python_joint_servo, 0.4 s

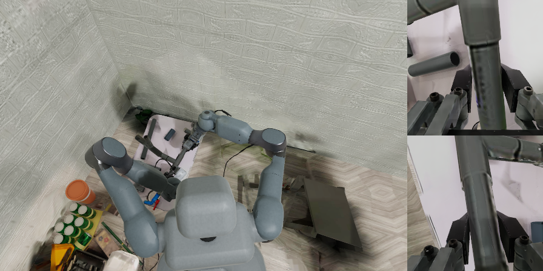R joints 24 69 -69 73 17 11 -59, 520 84 104, -7 48 -88, 56 74 36, 29. L joints -51 -64 121 -133 -124 6 -65, 385 183 64, 55 16 -82, -53 -69 -49, 28. Camera -124 7 1359, 50 -3 -86, -10 -99 -2
right.servo_j([0.418, 1.208, -1.212, 1.274, 0.293, 0.200, -1.027])
right.gripper.move(0.029)
left.servo_j([-0.885, -1.122, 2.106, -2.325, -2.166, 0.099, -1.133])
left.gripper.move(0.028)

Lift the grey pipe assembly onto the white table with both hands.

right.servo_j([0.387, 1.177, -1.221, 1.315, 0.257, 0.206, -0.964])
right.gripper.move(0.000)
left.servo_j([-0.868, -1.171, 2.177, -2.311, -2.186, 0.014, -1.222])
left.gripper.move(0.000)
